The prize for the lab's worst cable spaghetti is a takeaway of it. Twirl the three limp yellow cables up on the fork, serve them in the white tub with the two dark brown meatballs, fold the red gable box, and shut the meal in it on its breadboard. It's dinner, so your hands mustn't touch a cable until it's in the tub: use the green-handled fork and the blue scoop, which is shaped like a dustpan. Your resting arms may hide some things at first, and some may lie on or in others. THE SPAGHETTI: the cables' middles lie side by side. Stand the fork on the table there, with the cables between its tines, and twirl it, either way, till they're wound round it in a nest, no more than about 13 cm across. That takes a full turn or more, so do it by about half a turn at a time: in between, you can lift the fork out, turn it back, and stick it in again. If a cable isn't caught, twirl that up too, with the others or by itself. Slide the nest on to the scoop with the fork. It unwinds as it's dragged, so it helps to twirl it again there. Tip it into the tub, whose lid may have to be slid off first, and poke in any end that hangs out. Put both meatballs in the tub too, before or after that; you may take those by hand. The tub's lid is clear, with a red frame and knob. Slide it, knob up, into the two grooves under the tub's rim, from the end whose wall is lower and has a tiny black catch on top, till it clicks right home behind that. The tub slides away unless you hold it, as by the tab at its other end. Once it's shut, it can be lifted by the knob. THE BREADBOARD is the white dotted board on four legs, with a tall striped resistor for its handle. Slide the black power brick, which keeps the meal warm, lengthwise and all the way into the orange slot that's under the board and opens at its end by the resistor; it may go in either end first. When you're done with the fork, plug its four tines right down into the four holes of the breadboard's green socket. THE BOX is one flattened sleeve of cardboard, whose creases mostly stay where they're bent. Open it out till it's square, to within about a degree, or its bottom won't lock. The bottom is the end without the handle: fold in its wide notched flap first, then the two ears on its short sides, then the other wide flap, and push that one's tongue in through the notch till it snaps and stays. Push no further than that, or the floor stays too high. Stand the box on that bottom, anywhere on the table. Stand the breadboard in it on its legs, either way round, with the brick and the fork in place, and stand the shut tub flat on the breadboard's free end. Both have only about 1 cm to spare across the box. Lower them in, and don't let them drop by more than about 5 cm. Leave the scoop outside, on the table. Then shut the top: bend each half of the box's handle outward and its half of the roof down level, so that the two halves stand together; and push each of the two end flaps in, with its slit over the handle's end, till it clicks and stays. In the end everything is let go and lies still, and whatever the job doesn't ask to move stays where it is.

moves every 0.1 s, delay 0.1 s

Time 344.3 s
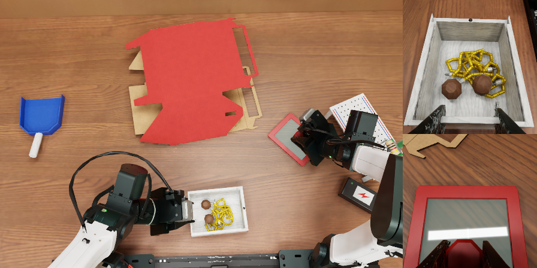C571 R566727325449572548570502571022 L496715272582557505507499400040

R500500500500500500492 L499501501500499501492
R501484505502500500492 L500495511501499501490
R503468511504500499490 L500490521502499500490
R498449506506495499490 L502489531
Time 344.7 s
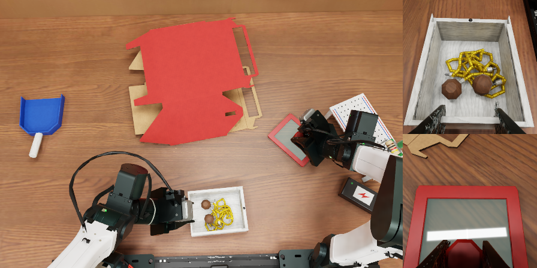C571 R566725325449572547570503571022 L496715272582557504507498400040

R492439500506491499490 L502491538504500500490
R482453481506478498490 L503492539504501499490
R473468468506467496490 L503492540505501499490
R467483459506459495490 L503492538505501499490
